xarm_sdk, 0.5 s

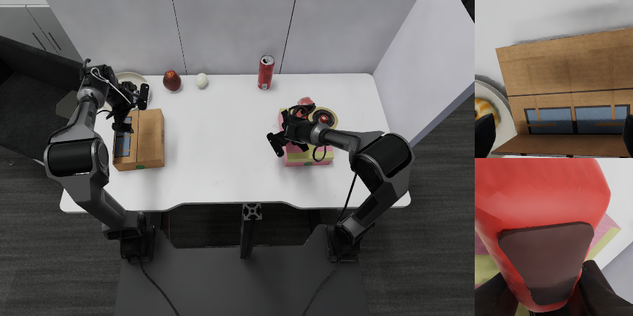R 339 -184 108, 52 -15 -84, 78 49 39, 31. L 350 341 187, 19 -2 -98, -98 3 -19, 99. Camera -187 14 934, 46 -1 -89, 0 -100 1
right.set_servo_cartesian([339.4, -184.0, 107.6, 155.1, 21.8, 112.6])
right.set_gripper_position(266)
left.set_servo_cartesian([349.7, 341.2, 186.5, -169.1, -0.8, -92.1])
left.set_gripper_position(843)

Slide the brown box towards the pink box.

right.set_servo_cartesian([335.9, -187.8, 101.3, 156.2, 22.7, 112.9])
right.set_gripper_position(0)
left.set_servo_cartesian([339.5, 415.9, 183.1, -170.0, 2.3, -90.1])
left.set_gripper_position(847)
